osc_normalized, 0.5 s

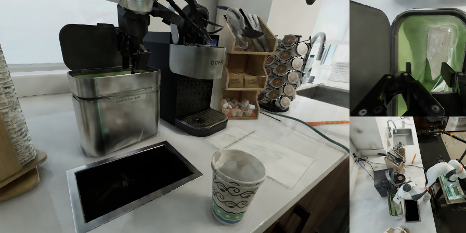R 786 287 218, 38 -3 -93, -92 -12 -37, 52. Camera 277 486 319, 74 -53 -41, -57 -82 5

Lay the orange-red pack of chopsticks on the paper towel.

[-0.099, 0.086, 0.634, 0.092, -0.322, 0.033, -0.18]
